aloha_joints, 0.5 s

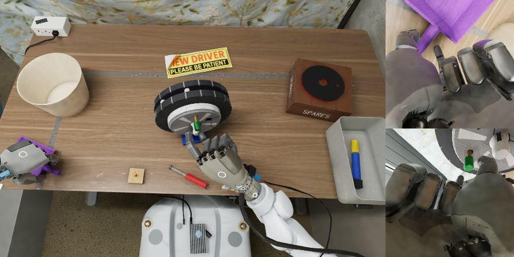R joints -66 -44 -42 -107 -108 -35 -47, 427 -8 214, 95 30 -9, 7 -50 -87, 40, tips -38 -149 235, -36 -200 236, -9 -152 134, 12 -153 130, 32 -156 123. L joints 101 64 -32 -95 59 -43 4, 367 475 45, 10 24 -97, 92 -38 0, 33, tips -54 148 228, -55 193 229, -23 155 128, -2 156 126, 18 165 120. Camera 163 4 823, 41 0 -91, 0 -100 0
[1.770, 1.117, -0.563, -1.658, 1.023, -0.748, 0.078, 0.35, -0.054, 0.148, 0.228, -0.055, 0.193, 0.229, -0.023, 0.155, 0.128, -0.002, 0.156, 0.126, 0.018, 0.165, 0.120, -1.148, -0.763, -0.734, -1.863, -1.886, -0.608, -0.826, 0.42, -0.038, -0.149, 0.235, -0.036, -0.200, 0.236, -0.009, -0.152, 0.134, 0.012, -0.153, 0.130, 0.032, -0.156, 0.123]

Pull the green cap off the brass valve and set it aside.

[1.745, 1.127, -0.523, -1.630, 1.044, -0.737, 0.110, 0.31, -0.054, 0.148, 0.228, -0.055, 0.193, 0.229, -0.023, 0.155, 0.128, -0.002, 0.156, 0.126, 0.018, 0.165, 0.120, -1.090, -0.765, -0.773, -1.837, -1.861, -0.614, -0.821, 0.33, -0.037, -0.152, 0.234, -0.035, -0.196, 0.235, -0.009, -0.152, 0.134, 0.012, -0.153, 0.130, 0.032, -0.156, 0.123]
